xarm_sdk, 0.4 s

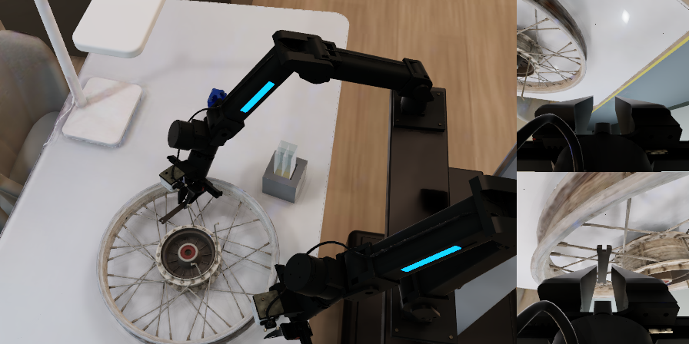R 518 21 84, 30 57 -77, -82 57 9, 13. L 270 334 235, 60 30 -74, -43 90 2, 25. Camera 246 607 1218, 8 -52 -85, -99 -15 0
right.set_servo_cartesian([518.2, 21.5, 83.8, 172.9, 39.3, -129.1])
right.set_gripper_position(135)
left.set_servo_cartesian([269.9, 334.1, 235.0, 178.5, 42.3, -155.7])
left.set_gripper_position(251)

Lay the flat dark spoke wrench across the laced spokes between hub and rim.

right.set_servo_cartesian([518.2, 22.3, 84.4, 172.6, 39.5, -129.4])
right.set_gripper_position(0)
left.set_servo_cartesian([273.2, 331.1, 239.3, 180.4, 43.5, -155.4])
left.set_gripper_position(261)
